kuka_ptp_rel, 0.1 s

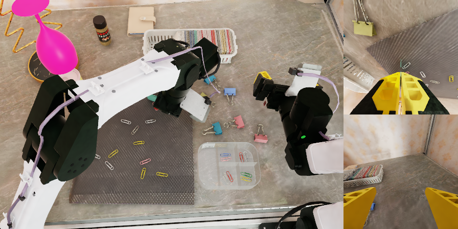R joints 4 89 14 60 11 10, 365 -309 107, 96 -12 -25, -15 -98 -12, 93. L joints -45 134 113 -65 -14 68, 345 -19 48, 23 11 -97, -88 45 -16, 1. Camera -21 -11 703, 45 -1 -89, -5 -100 -1

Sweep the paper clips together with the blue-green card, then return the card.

L: PTP_REL {A1 -0.21, A2 -1.08, A3 -1.89, A4 0.68, A5 -0.02, A6 -0.23}
L: GRIP(0.0)
